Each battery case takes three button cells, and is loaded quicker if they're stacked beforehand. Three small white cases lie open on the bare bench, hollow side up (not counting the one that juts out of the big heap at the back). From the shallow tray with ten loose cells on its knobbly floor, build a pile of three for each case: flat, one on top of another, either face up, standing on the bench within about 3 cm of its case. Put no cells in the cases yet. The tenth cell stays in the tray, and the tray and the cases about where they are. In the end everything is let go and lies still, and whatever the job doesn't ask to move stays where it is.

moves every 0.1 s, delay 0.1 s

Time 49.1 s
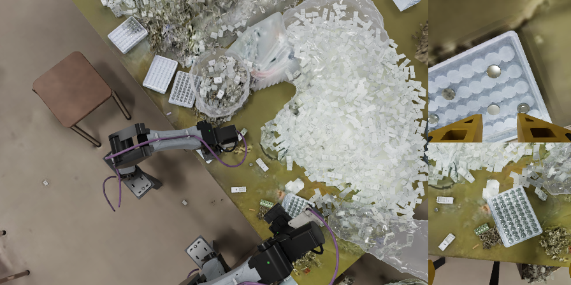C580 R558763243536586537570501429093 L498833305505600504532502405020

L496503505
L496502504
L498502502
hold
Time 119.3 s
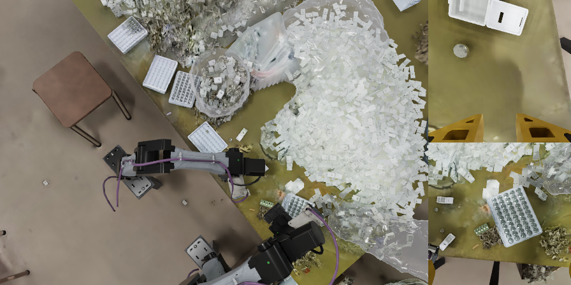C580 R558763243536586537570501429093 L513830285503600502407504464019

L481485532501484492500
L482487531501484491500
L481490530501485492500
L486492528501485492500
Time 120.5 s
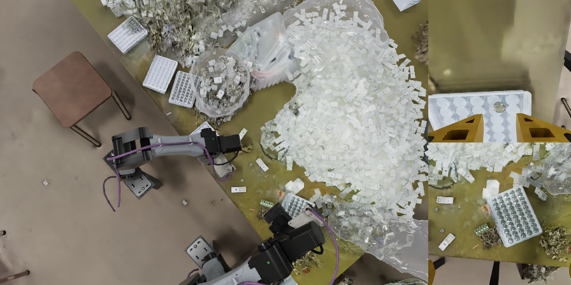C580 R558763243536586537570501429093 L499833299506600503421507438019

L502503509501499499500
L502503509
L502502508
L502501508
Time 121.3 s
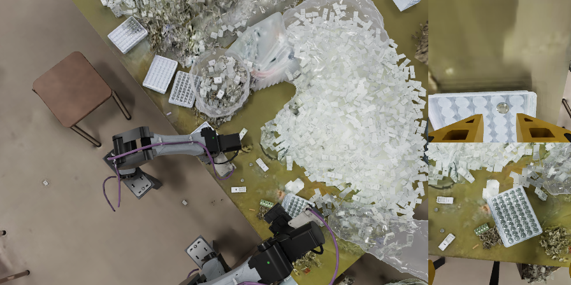C580 R558763243536586537570501429093 L499834300506600504422507437019

L501500504
L501500502
hold
hold
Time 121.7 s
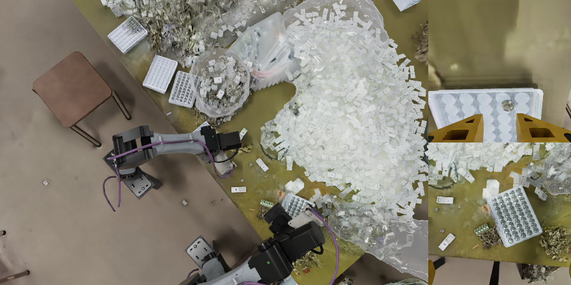C580 R558763243536586537570501429093 L500834301507600504423508437019

hold
L498504500499500502500
L497508499499500503500
L496510499499500504500
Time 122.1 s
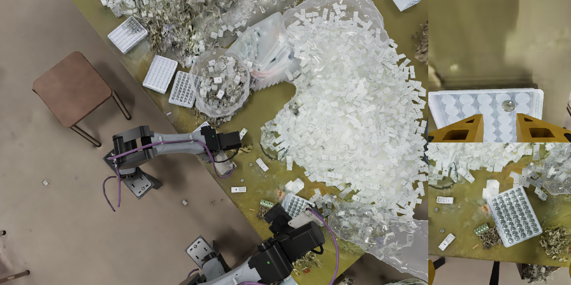C580 R558763243536586537570501429093 L499835301506600503422507437019

L497508498499500503500
L497507498499500503500
L497507498499500503500
L497507498499500503500
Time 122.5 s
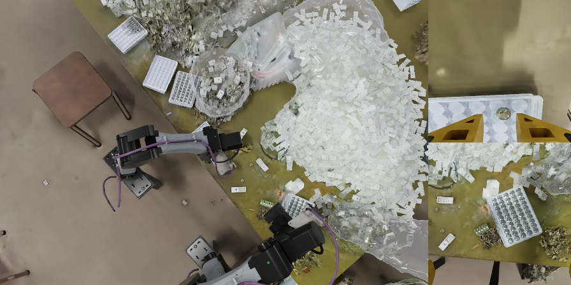C580 R558763243536586537570501429093 L498838301502600503422503437019

L498505499
L498503499
L499502499
L499501499
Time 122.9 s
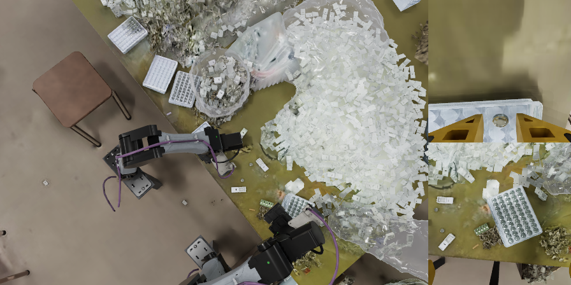C580 R558763243536586537570501429093 L498839301501600502422502437019

L498501499
L498501499
L498501498
L498501499
L498501499
L498501499
L498501499
L498501499
L498501499
L498501499
L498501499
L498501499500500501495
L498501499500500502495
L498501499500500501492
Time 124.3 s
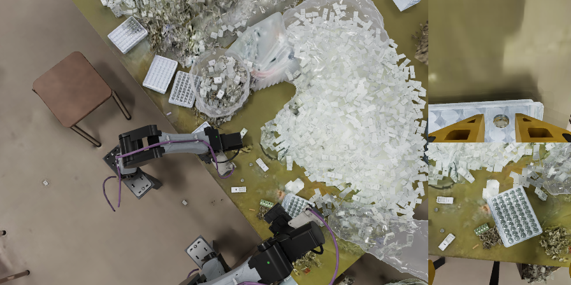C580 R558763243536586537570501429093 L498839301501600502422502437015

L499501499500500501493
L499501499500500501495
L500501499500500501495
L500501500500500501495
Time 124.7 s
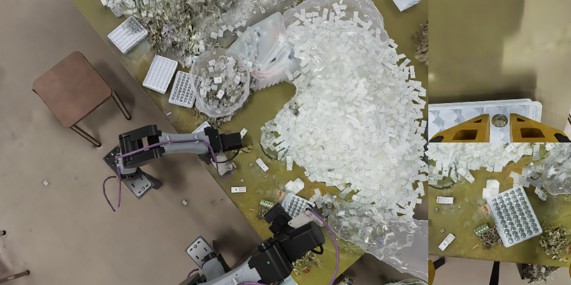C580 R558763243536586537570501429093 L498839301501600502422502437010

L499501500500499501495
L502493501500499498506
L505484501501500495500
L505477501501500493500
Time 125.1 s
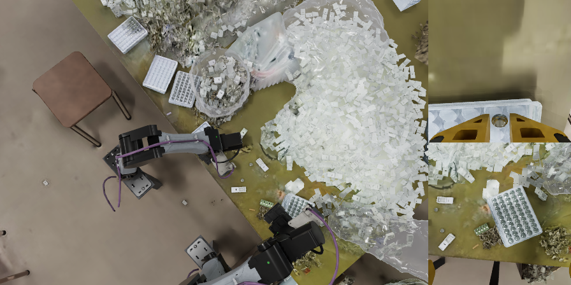C580 R558763243536586537570501429093 L498839301501600502422502437010

L506469501502500491500
L510463496502505491500
L514458492501510493500
L524461484501515495500
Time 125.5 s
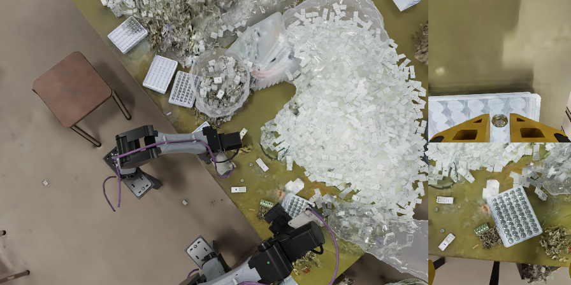C580 R558763243536586537570501429093 L498836300503600503421504439010

L535463476501518495500
L533471475501517496500
L529483473500516500500
L527488473500516501500
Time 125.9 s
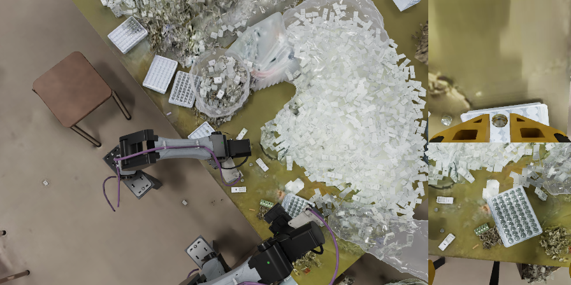C580 R558763243536586537570501429093 L509829293507600503413507452010

L528488474500515500500
L531488473500516499500
L530489473501516499500
L530490474501516499500
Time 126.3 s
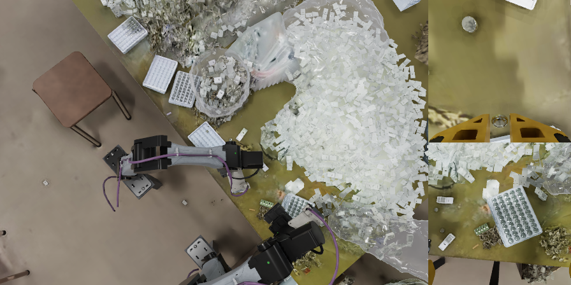C580 R558763243536586537570501429093 L518829285506600502406506465010

L525493477500515500500
L520494482500514500500
L516495486500512499500
L512494488500510499500
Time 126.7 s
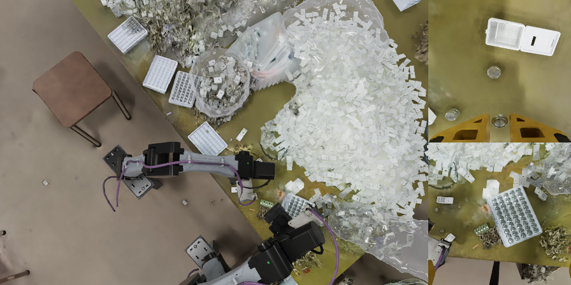C580 R558763243536586537570501429093 L525831280505600502403505476010

L508494490500508499500
L506495492500505499500
L504496493500504500500
L504497493
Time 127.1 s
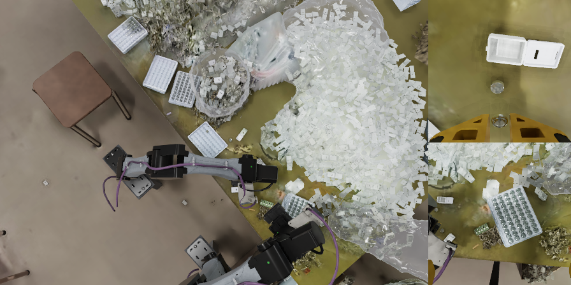C580 R558763243536586537570501429093 L526833278503600502402503481010

L505498493
L505497493500502499500
L506495494
L506493495
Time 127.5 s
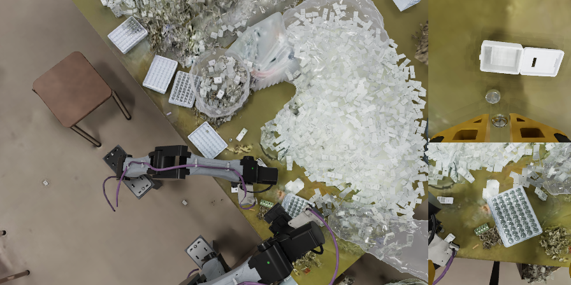C580 R558763243536586537570501429093 L525836277500600502402501482010

L507491496500502497500
L507489496500502497500
L507489496500502497500
L507489496500502497500
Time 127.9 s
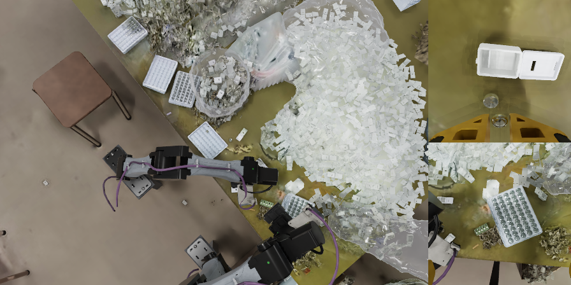C580 R558763243536586537570501429093 L525836277500600502402500482010

L506490496
L503493498
L500496499
L499497501
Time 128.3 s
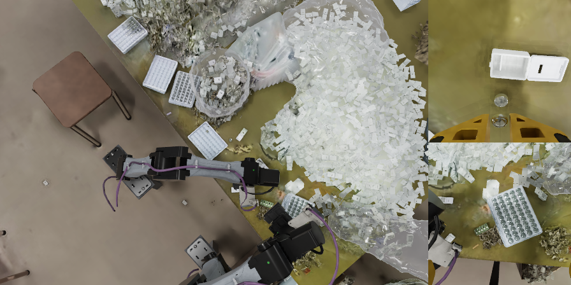C580 R558763243536586537570501429093 L527834276502600501401503484010

L500498501
L500498501
L501498501
L501498500
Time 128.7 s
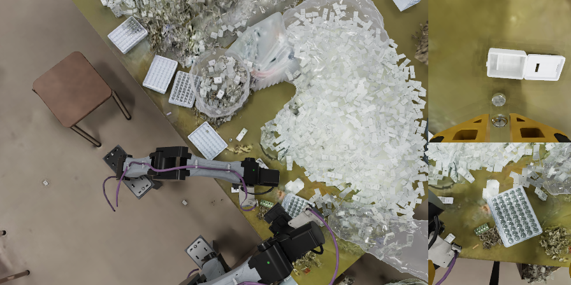C580 R558763243536586537570501429093 L527834276502600502401502484010

L501498501
L501498500
L501498500
L501498500
hold
L500502500
L499505500
L499507499500499500500
L499510499
L500513499500499501500
L500514499
L500515499
L500516499
L500516499
L500516499
L500516499
L500516499
L499515499
L499511499
L500505499
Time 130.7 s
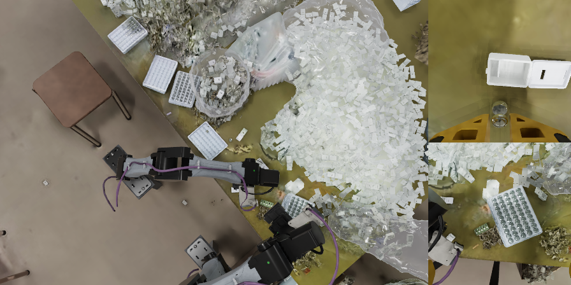C580 R558763243536586537570501429093 L526838276501600502401501484010

hold
hold
hold
hold
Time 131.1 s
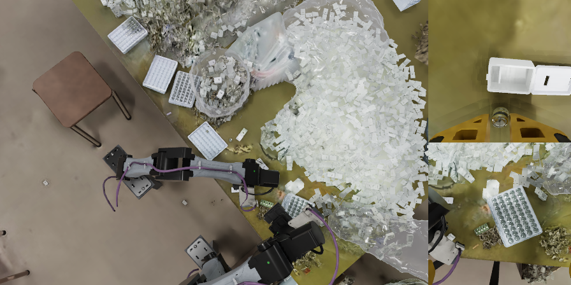C580 R558763243536586537570501429093 L527838276501600502401502484010

hold
L499499500500500501514
L499499500500500501511
L499499500500500500506
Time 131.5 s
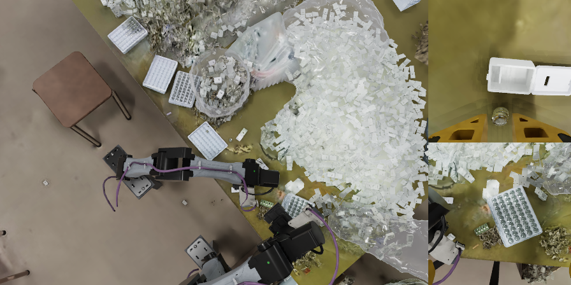C580 R558763243536586537570501429093 L527838276501600502401502484021

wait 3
L501491500499501498500
L503483500499500496500
L503476500499500495500
L503468500499501493500
L503460501496496492500
L502452501494491492500
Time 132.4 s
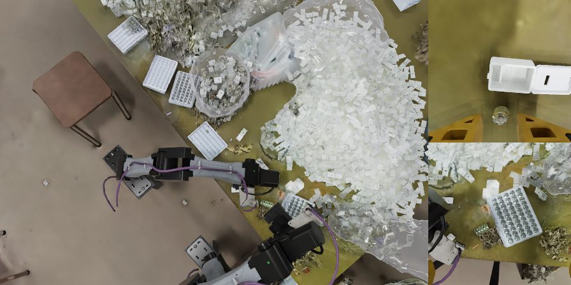C580 R558763243536586537570501429093 L527836276503600502401503483020

L499444506491485493500
L497438508488481494500
L496432515485478493500
L495428520484477492500
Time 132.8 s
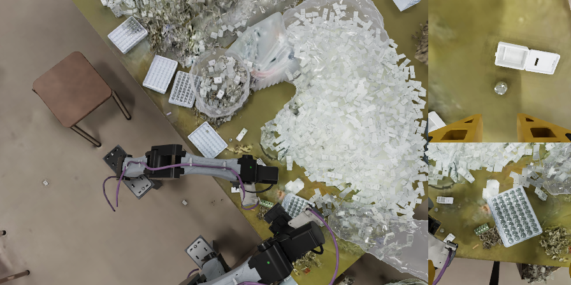C580 R558763243536586537570501429093 L527826278507600497405506469020

L492429523484478492500
L490432523484479493500
L488439523484479493500
L487444523483479493500
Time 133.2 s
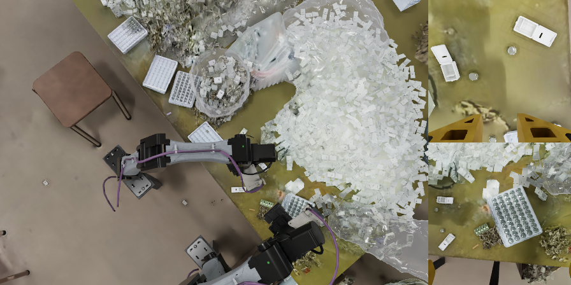C580 R558763243536586537570501429093 L526812286513599489413506450020

L488451518484480493500
L492456512485482492500
L496464503488488492500
L498470498491493493500
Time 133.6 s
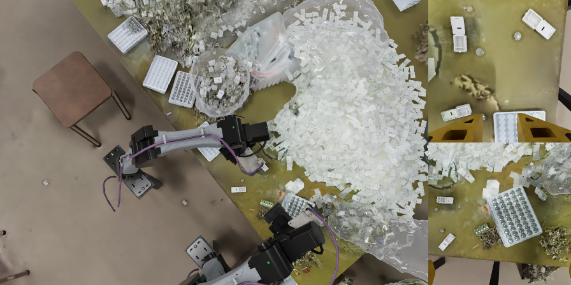C580 R558763243536586537570501429093 L522804293519596481426501433020

L499475497494496494500
L499477498495498494500
L499477499496498494500
L499477499496499493500
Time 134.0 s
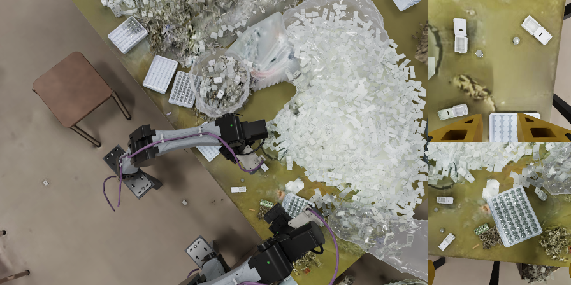C580 R558763243536586537570501429093 L522803292519596479428499431020

L499479499497499494500
L500484500498499495500
L501492499
L502499500
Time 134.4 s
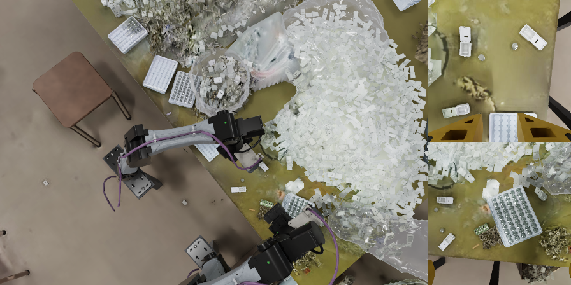C580 R558763243536586537570501429093 L522797292525594477429502430020

L502502501
L502502501
L502502501
L501502501
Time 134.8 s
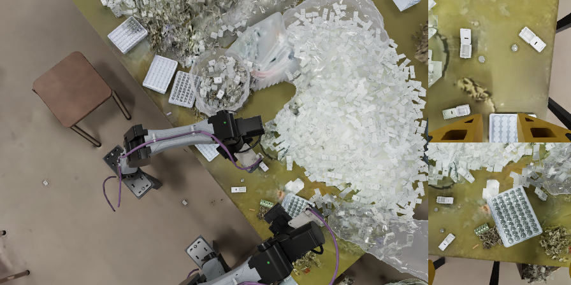C580 R558763243536586537570501429093 L522797292525594477429502430020

L501502501
L501502501
L501502501
L501502501
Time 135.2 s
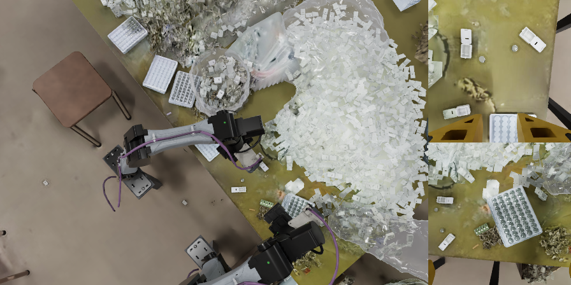C580 R558763243536586537570501429093 L522797292525594477429502430020

L501502501
L501502501
L501502501
L501502501
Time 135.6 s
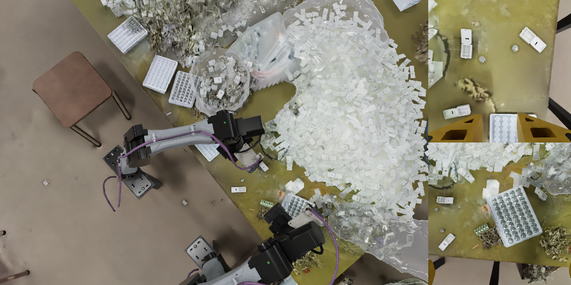C580 R558763243536586537570501429093 L522796292525594477429502430020

L501502501
L501503501
L500503501
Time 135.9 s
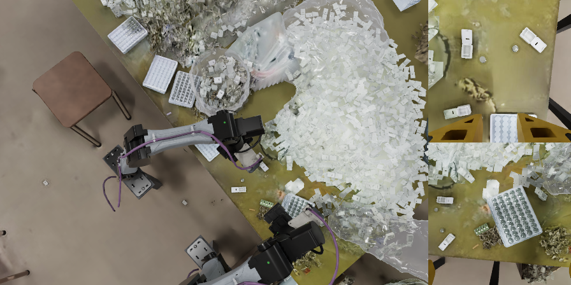C580 R558763243536586537570501429093 L522796292525594477429502430020

L500503501
L500503500
L500503500
L500503500
done
